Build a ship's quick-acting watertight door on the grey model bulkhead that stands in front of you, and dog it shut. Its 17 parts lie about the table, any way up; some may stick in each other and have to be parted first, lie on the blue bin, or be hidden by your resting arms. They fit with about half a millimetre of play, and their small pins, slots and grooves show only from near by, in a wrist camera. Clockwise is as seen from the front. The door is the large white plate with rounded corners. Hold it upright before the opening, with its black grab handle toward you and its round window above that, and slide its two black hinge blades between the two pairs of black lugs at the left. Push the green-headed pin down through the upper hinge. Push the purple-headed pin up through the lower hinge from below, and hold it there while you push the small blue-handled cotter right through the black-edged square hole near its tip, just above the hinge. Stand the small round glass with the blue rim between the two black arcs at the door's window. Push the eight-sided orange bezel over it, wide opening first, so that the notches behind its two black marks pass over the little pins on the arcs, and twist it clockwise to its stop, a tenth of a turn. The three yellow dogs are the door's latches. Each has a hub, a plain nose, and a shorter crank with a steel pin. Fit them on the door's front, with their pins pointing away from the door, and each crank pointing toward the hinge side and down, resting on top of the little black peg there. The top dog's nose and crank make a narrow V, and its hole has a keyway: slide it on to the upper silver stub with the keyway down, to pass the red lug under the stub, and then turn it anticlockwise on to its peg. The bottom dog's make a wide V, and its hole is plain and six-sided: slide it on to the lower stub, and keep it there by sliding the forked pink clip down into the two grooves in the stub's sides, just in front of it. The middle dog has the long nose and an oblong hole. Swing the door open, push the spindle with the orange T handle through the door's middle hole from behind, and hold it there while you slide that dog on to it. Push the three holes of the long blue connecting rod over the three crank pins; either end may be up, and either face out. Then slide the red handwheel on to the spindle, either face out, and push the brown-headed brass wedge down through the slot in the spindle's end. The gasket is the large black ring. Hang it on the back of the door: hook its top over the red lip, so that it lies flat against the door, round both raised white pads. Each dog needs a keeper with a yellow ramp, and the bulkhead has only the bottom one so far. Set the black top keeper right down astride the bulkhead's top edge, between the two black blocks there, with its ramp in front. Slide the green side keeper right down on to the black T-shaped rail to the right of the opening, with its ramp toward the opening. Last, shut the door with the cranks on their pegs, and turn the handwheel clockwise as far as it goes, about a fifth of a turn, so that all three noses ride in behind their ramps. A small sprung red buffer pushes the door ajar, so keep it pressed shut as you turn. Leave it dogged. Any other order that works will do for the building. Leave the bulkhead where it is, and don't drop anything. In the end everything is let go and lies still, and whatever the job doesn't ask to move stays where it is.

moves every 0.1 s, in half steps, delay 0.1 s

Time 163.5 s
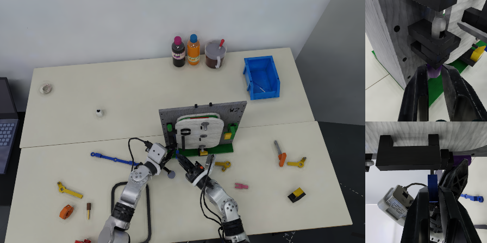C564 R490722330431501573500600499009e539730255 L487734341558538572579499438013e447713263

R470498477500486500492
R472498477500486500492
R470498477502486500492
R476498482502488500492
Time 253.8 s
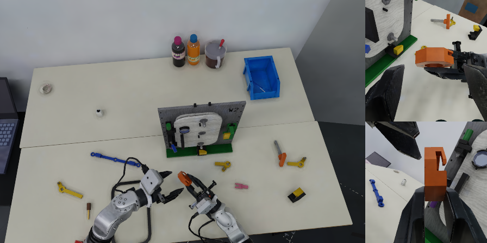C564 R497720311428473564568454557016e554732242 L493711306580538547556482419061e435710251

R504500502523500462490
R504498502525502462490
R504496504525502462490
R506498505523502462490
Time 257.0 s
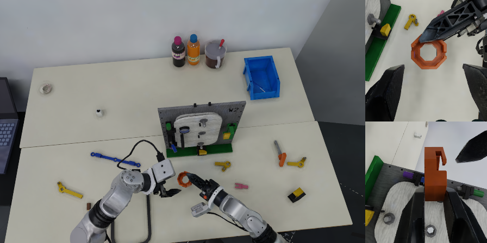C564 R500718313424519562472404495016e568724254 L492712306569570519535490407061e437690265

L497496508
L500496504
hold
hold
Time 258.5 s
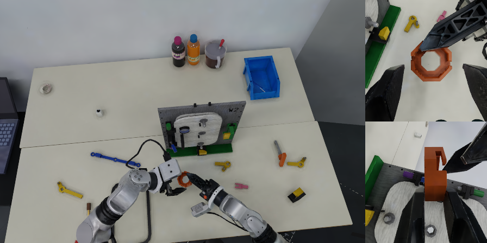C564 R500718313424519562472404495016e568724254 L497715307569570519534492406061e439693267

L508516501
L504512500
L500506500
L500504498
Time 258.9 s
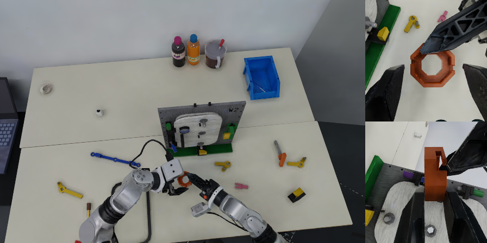C564 R500718313424519562472404495016e568724254 L498717308569570519534492406061e440694268

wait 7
L504504502
L508508505
L508506505
L501504506
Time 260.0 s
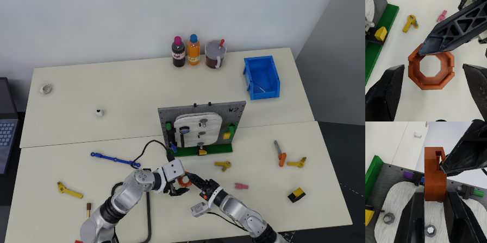C564 R500718313424519562472404495016e568724254 L499718308569570518534491406061e441695268

L500502504
L500500504
L500500504
hold
hold
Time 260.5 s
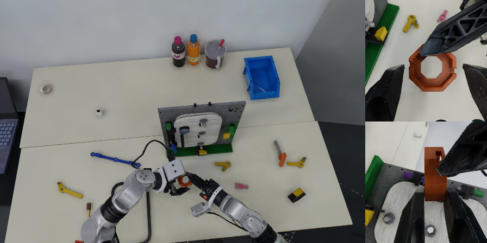C564 R500718313424519562472404495016e568724254 L499719308569570518534491407061e441695268

hold
L500498502500500500473
L500498500500500500473
L500498500500500500484
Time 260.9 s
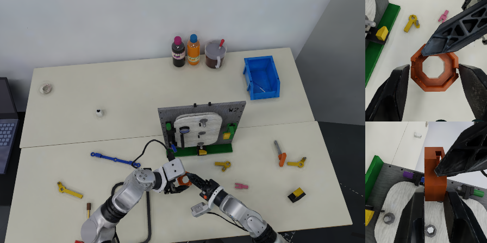C564 R500718313424519562472404495016e568724254 L499719308569570519535491407048e441695268

L500498500500500500488
L500498500500500500488
L500500500500500500488
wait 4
R500500500500500500517
R500500500500500500517
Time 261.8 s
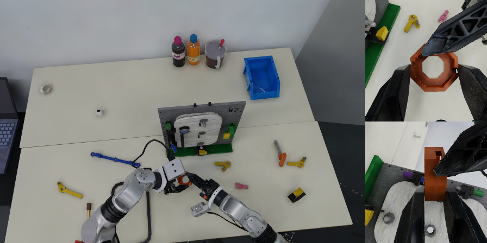C564 R500718313424519562472404495018e568724254 L499719308569570519535491407047e441695268

R500500500500500500512
hold
R511498491
R520496484
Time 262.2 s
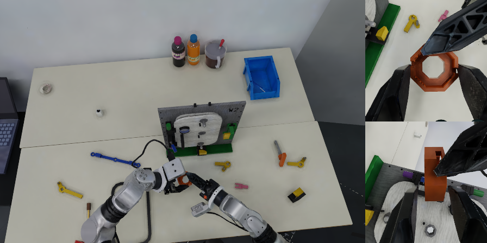C564 R500718313424519562472404495031e568724254 L499719308569570519535491407047e441695268

R517494485
R514488483
R514490483
R516492481
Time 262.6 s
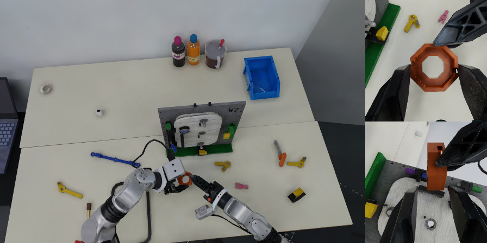C564 R504717310425520563471404495031e571723251 L499719308569570519535491407047e441695268

R509492489
R509494489
R509494489
R513496487
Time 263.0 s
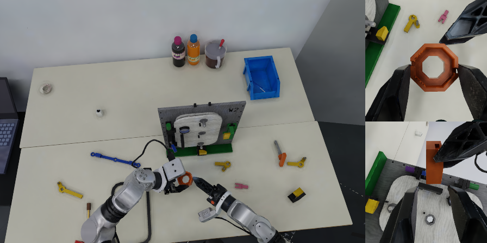C564 R505717309425519563471404495031e573722249 L499719308569570519535491407047e441695268

R511494487
R509496489
R505496492
R502498496
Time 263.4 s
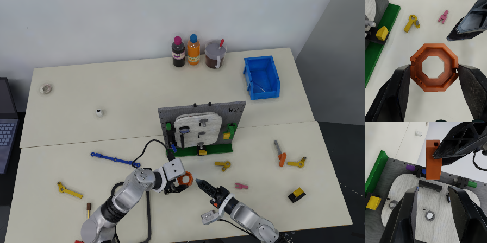C564 R507716307424519563472404495031e574721247 L499719308569570519535491407047e441695268

hold
hold
hold
hold
hold
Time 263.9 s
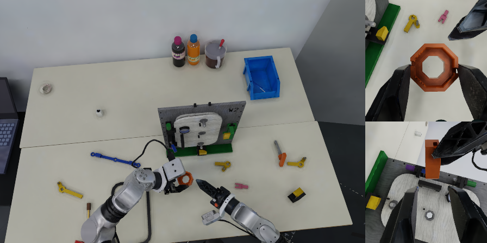C564 R507716307424519562472404495031e575721246 L499719308569570519535491407047e441695268

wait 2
R522506498489508509500
R543510496480514520500
R552504499475520530500
R548492504477520534500
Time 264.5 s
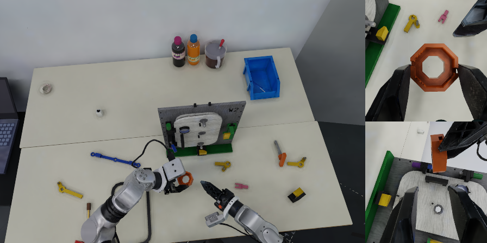C564 R513718306427519566481402507031e576721241 L499719308569570519535491407047e441695268

R545486508479522536500
R544488506477522536500
R546490506477522536500
R546490506477522534500
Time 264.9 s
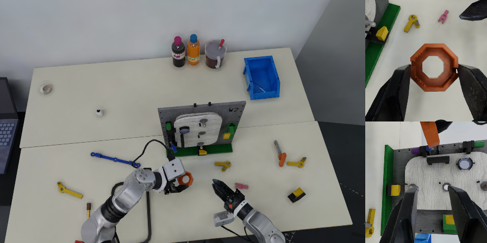C564 R521717307433514573503403522031e576721234 L499719308569570519535491407047e441695268

R547492508477522534500
R548492506477522536500
R548494506475520536500
R546496504475520536500
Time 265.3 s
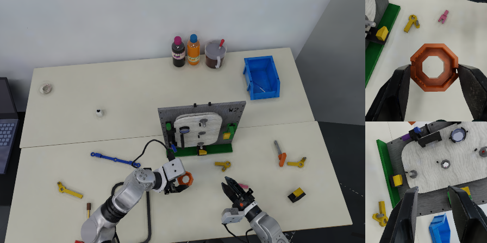C564 R530716308441511580527410533031e575721229 L499719308569570519535491407047e441695268

R546496506475522534500
R546498504475522534500
R546498504475520534500
R548500502473520536500
